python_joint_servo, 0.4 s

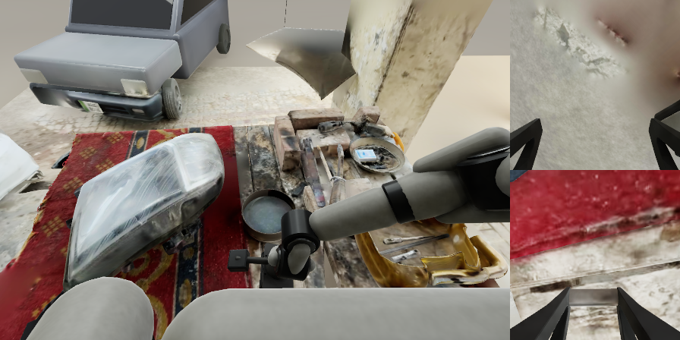R joints -53 17 -102 -96 51 47 8, 290 28 34, 2 19 -98, 100 -8 1, 38. L joints 46 20 50 -99 8 63 -8, -1 541 -101, -21 33 -92, 59 -70 -39, 89. Torso joints 704. Base. Camera 63 58 661, 69 1 -72, 0 -100 -1
right.servo_j([-0.923, 0.303, -1.780, -1.682, 0.887, 0.825, 0.133])
right.gripper.move(0.038)
left.servo_j([0.808, 0.344, 0.879, -1.720, 0.145, 1.101, -0.139])
left.gripper.move(0.089)
torso.move(0.704)
base.move(0.000, 0.000, 0.000)

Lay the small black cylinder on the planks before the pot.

right.servo_j([-0.876, 0.287, -1.777, -1.635, 0.826, 0.816, 0.112])
right.gripper.move(0.000)
base.move(0.000, 0.000, 0.001)
